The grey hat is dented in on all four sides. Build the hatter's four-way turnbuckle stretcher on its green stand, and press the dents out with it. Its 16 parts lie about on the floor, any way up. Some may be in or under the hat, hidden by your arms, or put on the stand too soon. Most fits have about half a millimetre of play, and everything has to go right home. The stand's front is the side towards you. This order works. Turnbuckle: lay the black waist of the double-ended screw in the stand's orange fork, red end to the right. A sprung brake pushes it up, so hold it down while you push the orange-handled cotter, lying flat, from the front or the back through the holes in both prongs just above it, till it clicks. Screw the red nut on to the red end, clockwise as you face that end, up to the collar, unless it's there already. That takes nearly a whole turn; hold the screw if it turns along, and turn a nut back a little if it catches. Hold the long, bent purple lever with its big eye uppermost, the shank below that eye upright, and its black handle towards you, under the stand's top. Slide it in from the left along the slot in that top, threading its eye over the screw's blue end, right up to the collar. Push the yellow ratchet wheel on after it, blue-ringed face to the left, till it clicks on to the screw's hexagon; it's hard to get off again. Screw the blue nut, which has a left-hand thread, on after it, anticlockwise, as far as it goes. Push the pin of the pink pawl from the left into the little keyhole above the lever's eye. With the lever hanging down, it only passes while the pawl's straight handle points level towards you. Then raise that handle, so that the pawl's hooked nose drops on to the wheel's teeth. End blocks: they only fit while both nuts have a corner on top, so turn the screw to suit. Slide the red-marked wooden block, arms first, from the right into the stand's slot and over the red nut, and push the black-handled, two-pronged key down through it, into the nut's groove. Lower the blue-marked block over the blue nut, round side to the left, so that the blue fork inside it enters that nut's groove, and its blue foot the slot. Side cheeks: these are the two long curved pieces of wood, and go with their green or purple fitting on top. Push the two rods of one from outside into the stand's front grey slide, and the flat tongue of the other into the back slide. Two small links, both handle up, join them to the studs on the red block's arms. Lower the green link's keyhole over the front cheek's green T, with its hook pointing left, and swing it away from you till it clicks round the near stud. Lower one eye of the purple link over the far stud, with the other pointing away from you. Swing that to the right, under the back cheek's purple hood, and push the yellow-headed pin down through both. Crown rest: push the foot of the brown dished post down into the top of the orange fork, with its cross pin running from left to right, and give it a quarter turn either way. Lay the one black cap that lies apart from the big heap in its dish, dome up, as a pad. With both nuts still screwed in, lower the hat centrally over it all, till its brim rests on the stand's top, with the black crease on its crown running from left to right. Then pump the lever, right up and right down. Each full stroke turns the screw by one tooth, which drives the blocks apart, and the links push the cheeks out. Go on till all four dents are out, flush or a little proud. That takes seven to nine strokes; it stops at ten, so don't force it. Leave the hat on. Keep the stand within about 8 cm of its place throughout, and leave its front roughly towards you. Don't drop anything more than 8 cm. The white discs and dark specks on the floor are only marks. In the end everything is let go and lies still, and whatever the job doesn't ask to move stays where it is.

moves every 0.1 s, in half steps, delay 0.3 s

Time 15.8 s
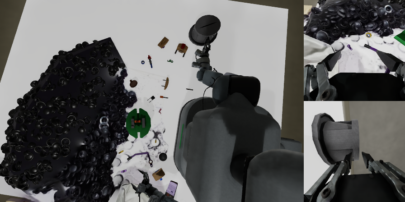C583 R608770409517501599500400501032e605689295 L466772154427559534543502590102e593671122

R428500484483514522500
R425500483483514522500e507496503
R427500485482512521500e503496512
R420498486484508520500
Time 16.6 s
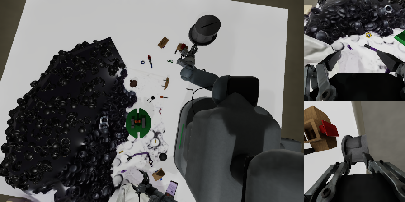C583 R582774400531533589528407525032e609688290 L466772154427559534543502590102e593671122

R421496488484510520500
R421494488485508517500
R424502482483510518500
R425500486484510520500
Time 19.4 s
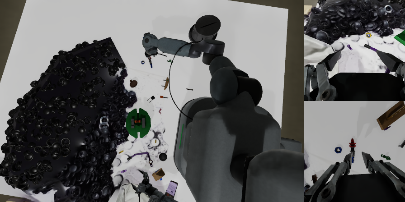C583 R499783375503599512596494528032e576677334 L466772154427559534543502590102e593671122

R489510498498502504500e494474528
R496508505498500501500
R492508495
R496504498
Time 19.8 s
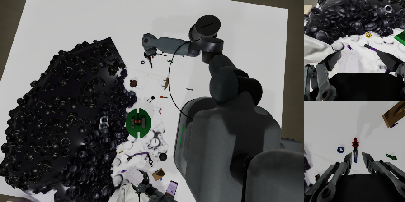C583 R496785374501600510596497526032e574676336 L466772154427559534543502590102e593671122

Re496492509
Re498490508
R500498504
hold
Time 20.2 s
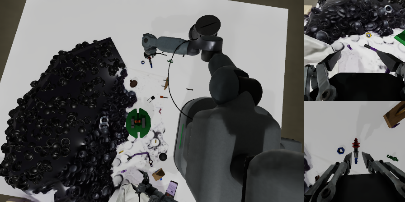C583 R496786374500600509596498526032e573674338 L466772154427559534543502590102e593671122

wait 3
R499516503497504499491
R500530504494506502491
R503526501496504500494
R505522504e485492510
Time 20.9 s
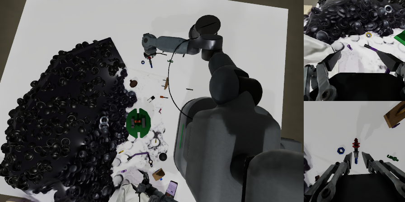C583 R495786375500600508597498526031e572673339 L466772154427559534543502590102e593671122

R498522501e481490512
R504522507499500498500
R504514502
R503510501
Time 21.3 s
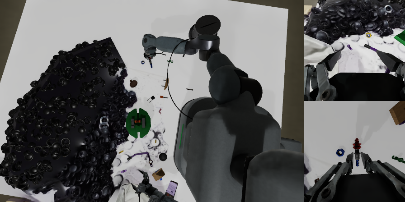C583 R495792375499600506597499524024e569674338 L466772154427559534543502590102e593671122

R499512498
R501516497e488492507
R501512497e490488511
R503508505
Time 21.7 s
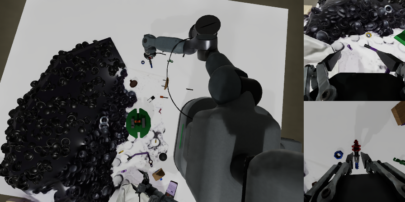C583 R496794376500600505597499524024e567673339 L466772154427559534543502590102e593671122

R501510502
R500508500
R501506497500500500476
R499502498500500500476e497492507
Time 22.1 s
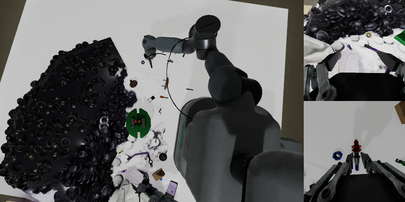C583 R495796376500600505597499524024e565672340 L466772154427559534543502590102e593671122

R499502498500500500486e497492507
R502502499500500500487
R502500499500500500487
hold
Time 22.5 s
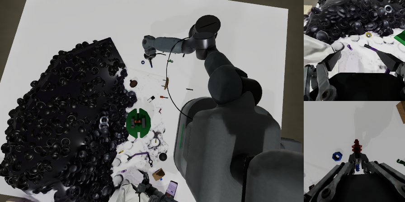C583 R495797376500600505597499523014e565672340 L466772154427559534543502590102e593671122

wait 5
R499472498 L499492510504502495500
R500442496 L501484521506506491500
R494448502 L496480517504506495500
R487454480499484503490 L496480517506504494460
R489450457497472502490 L501480523508506490460
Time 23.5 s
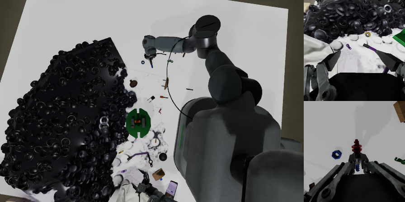C583 R496796375501600505597498523014e566671341 L467772155428561535543500590102e592670121

R490452461499474503490e519454530 L497478521507506493460
R488452458499474503490e515452531 L497478521507506493462
R491450452498468501490 L497476525508508490474
R488458455497474502490 L494476520507506493487
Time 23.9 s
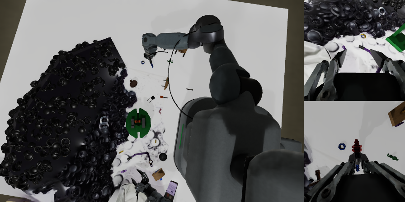C583 R495784371499600504594500534014e572664346 L467768159434563541547492588066e591669118

R489460457497474502490 L494476520507506493500
R491454452498470501490 L499478524508506490500
R489456457499474503490e498452523 L492476521506506494500
R490456454498476504490e494450525 L495476522507506493500
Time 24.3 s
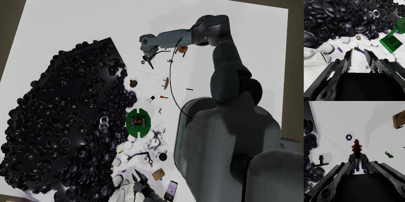C583 R494775363497600502586501551014e575655351 L467765164441565548550484585035e588668115

R489452453498472501490 L497476525508506490500
R485454450497474502490 L495478522506506491500
R483454451497474502490 L495476522507508493500
R488450451498472501490e491462515 L497476525508508490500
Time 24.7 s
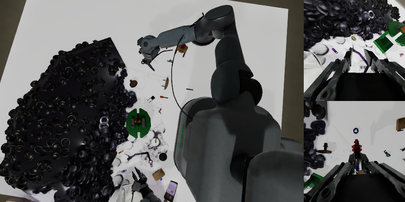C583 R493766354496600501575503566014e575647355 L468761168448566553552476582035e585667113

R486454455499476503490e488462515 L498478523506506491500
R485458450498476504490 L497476528509506492500
R487460442497474502490 L500474533511508488500
R488472463497484502490 L497482521507506493500e472490478
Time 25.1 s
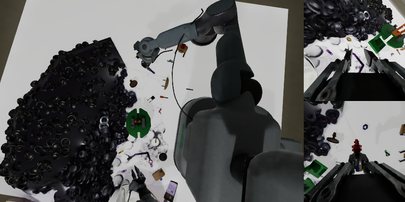C583 R491757344496600498561504579014e574642357 L467757173455567559554468578035e581667110

R486474464498486501490 L497480521506506494500e467486474
R486470452498480501490e475476509 L504478528509510487500
R482464434495478503490e467468511 L501470535510510486500
R485464439497480502490 L497472533510508486500
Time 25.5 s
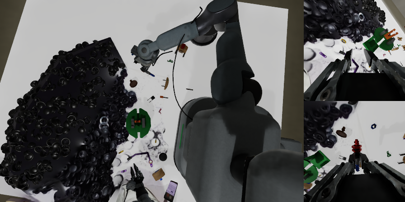C583 R489751335496600495550506587014e573638358 L467752178462566565555459573035e576667107

R485464439497482502490 L501472535510510486500e446482470
R484464437496484500490 L499472532510510486500e437474464
R484464437497488499490 L501478528509510485500
R483464440498490501490 L501478532510510486500
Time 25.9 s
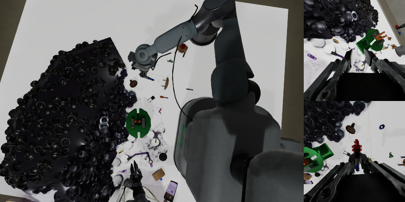C583 R487745323496600492537509592014e568634360 L468747185473564572555448566035e568666104

R483464435497492502490 L499474532510508486500e443484481
R484466437497496502490 L498472530510508486500e438476477
R481464436495498503490 L500478526508510486500
R481462436497500502490 L501478532511510484500
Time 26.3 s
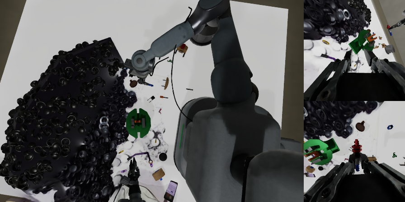C583 R485739312497599489530511595014e563633360 L468742191484561578553439559035e559664100

R481462436497504502490 L499474532512508485500e440482491
R480462435495506503490 L498476527510508486500e431468484
R483464440497510502490e464502495 L500478526509510487500
R482464438497512502490e460502492 L500478531509510487500
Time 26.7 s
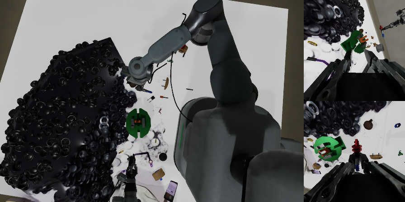C583 R483732298498599487530514594014e557637359 L469735199497554584549427548035e546661098

R485464439498512504490 L498476530509510485500e430470497
R485464436497514502490 L498476527509510485500e426468499
R486468433497518502490 L497478525509508487500
R481470432498522504490 L499476529510508486500
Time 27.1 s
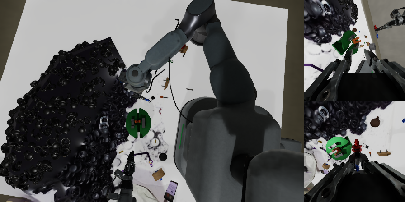C583 R480725285496599484539516591014e550639357 L469729206508547588544419539035e534657096

R485478431497524502490 L500476531509510485500e432474512
R484484430495526503490e452520476 L499478529508510486500e430474516
R482490431495530503490e451520474 L497478528509510487500
R484492430495530503490 L498476530510510486500
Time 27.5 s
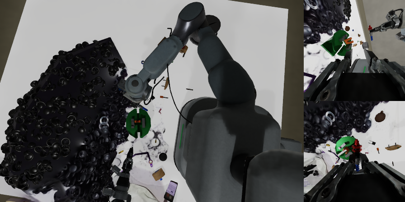C583 R478720272492598483552518583014e542644354 L469723212518538591537412529035e520652097

R486494429498532504490 L498476530510508486500
R488496432498532504490 L498480527509508487500
R496496456497518502490 L500490514505506492500e459480517
R495498465498516501490e467500481 L500498512501502494500
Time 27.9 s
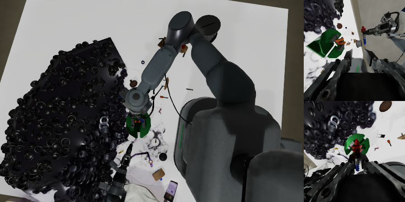C583 R474718258486598483570522568014e532649348 L470717219528528592530407520035e508648101

R492500465498522501490e459500476 L500498512500502496500
R489498460499518503490 L503496517502504496500
R490498473499514503490 L500496512e474482512
R492498477498512501490 L502502506e472474508
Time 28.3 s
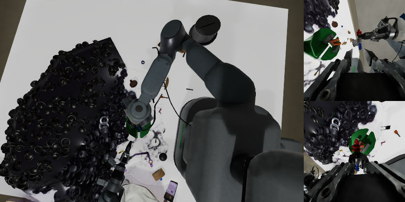C583 R474718248483597484581523554014e525653342 L470714222533523592525404515035e501645104

R492498484500510500490 L503504505
R493500485501508502490 L504502507
R491498486499508503490 L504498510
R494498487498508501490e486498490 L503498508502500499500e478482509
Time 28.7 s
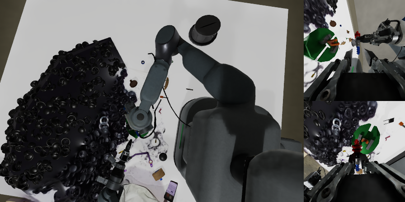C583 R473718242480597485586524545014e519655338 L470714224534522592524404514035e497643106

R494498487500508500490e495520482 L504498510e474476512
R491498486501506502490 L505504504
R497500488 L504502502
R498500497
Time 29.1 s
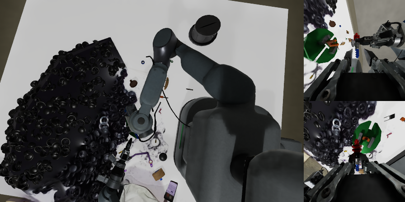C583 R472718240479597486588525540014e517656335 L470714226534521592523404514035e495642107

R496498500 Le490492506
R496498500 Le490492506
R496498500
R496498500
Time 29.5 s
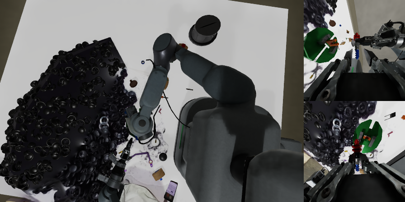C583 R472718238479597486589525539014e518660332 L471714226534521592523404514035e493640108

R497498499 L502498503
hold
hold
hold
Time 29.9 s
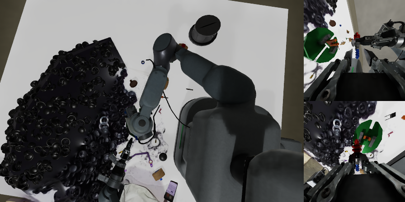C583 R471718238478597487589525539014e518660332 L471714226534522592523404514035e492639108

hold
L504504514
L507510526
L508508521
L506504517e479492516
L505504518501500497500e477488517
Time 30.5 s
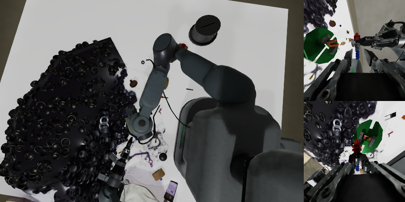C583 R471718238478597486589525539014e517660332 L471715228534522592523404514035e492639109

L511506517
L505508511
L501506509
L502506511e484490512
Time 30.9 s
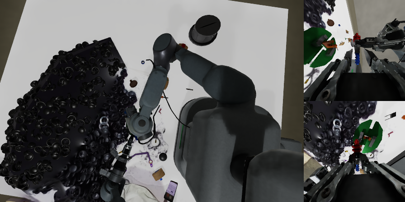C583 R471718238478597486589525539014e517660332 L473715233535520592522403513035e488639112

L503504512e482486513
L506504510
L505504504498500501465
L502502499500500500465
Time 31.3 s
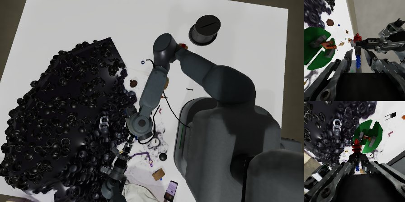C583 R471718238478597486589525539014e517660332 L473716235534520592522403513035e487639114

L499500498500500500477
L499500498500500500479
L499500498500500500479
L499500498500500500479
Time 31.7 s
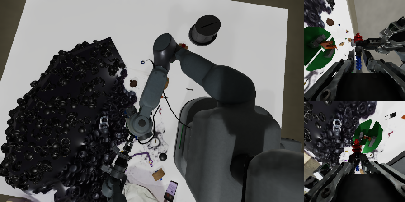C583 R471718238478597486589525539014e517660332 L474717236535521591522403514022e485638115

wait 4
L499500498500500500519
L499500498500500500519
L500500500500500500516
L499502498498500501505
hold
hold
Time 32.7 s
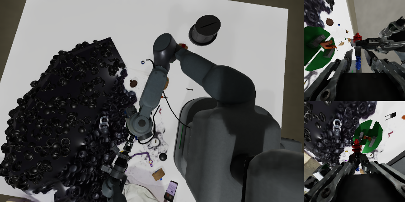C583 R471718238478597486589525538014e517660332 L474716236535520592522403513037e485638115

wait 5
L495498489
L491494478
L487496475
L491500482
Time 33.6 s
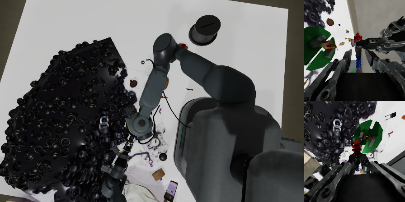C583 R471718238478597486589525538014e517660332 L474716236535521591522404514039e486638114

L493502485e490484504
L495500484e487480506
L493500485
L491500486
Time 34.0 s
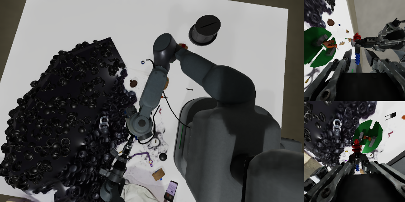C583 R471718238478597486589525538014e517660332 L472715232535521591523404513039e486636113

L490500485
L494502487
L497502492e492488505
L498502497e491490508
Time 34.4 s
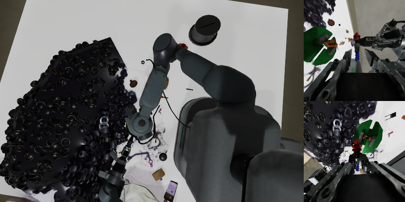C583 R471718238478597486589525538014e517660332 L471715230535521591523403513039e485634113

hold
hold
hold
R499500498488500510490 L500496500488500510500
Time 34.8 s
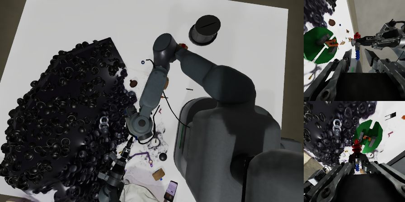C583 R471718238478597486589525538014e518661333 L471715228535521591523404514039e485631113

R498500497477502519490 L503490501476502522500
R510502501473502522490 L509470506476504525500
R510500496472502523490 L514470508474504523500
R511500498471502521490 L513470509474504523495
R509500499471502521490e629514525 L513470509474504523495e509440487
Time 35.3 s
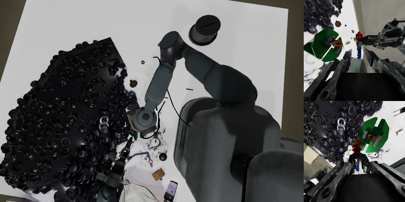C583 R469718238468592477586538534014e529663337 L470715227532536588532409526039e487626110

R507500500473502522490e625508518 L513470509476504525500e504438495
R507502500473502522490 L515476505473506524500
R506502501472502523490 L516476506473504524500
R507506503472504520490 L514474508473504524500
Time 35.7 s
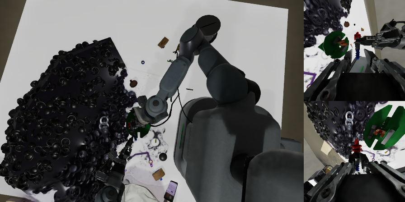C583 R469718237453578459577559523014e553666344 L471711228524559577548424543036e490615106

R506510506474504519490 L517474508473506524500e485444521
R505508504477502519490e560492498 L514476510474506523500e477440531
R504510507486502511490e541500493 L512486504484504515500
R502510506490502506490 L511496507493504507500
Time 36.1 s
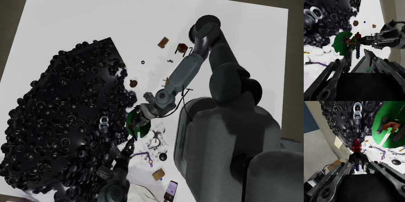C583 R470717236440558445565575508014e571662347 L471708228513577562560444557035e490606106

R497500502488502510490 L507508507492502505500
R499502503488502510490 L506508510493502507500e475468535
R501504502488500510490 L506508510493502507500e476464537
R501504502493500507490 L507508503493502504500
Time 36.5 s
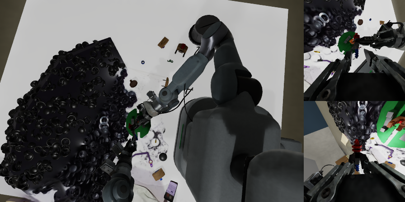C583 R470717236434545440558582498014e579661347 L472706229506585552567458561035e486599111

R501506502 L506502501
Re508506495 L504500500
hold
L504500500
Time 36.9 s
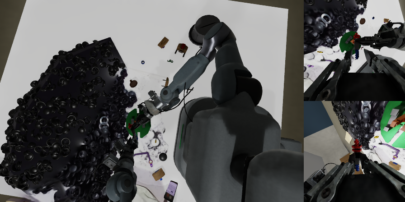C583 R470718237431537437553585492014e581661346 L473708230503587549569463562035e482595117

hold
hold
hold
hold
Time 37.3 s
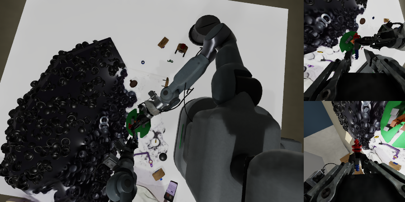C583 R470718237431537437553585492014e582662346 L473708230503587548569463562035e482594117

hold
L499516506
L498530511501500502500
L495526508
L497520507
L494520509
